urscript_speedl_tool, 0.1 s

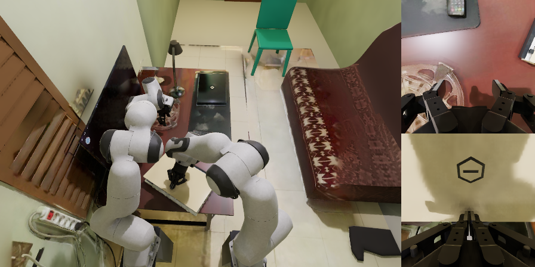R -164 1129 412, -39 71 -59, 83 0 -55, 2. L -226 1060 824, 15 99 -3, -21 0 -98, 70. Camera 1211, -1 83 56, 100 1 0

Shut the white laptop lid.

speedl(in_tool([0.029, 0.002, 0.035, 0.00, 0.00, 0.00]), a=5) # right
rq_move(250) # right
speedl(in_tool([0.000, 0.000, 0.000, 0.00, 0.00, 0.00]), a=5) # left
rq_move(46) # left
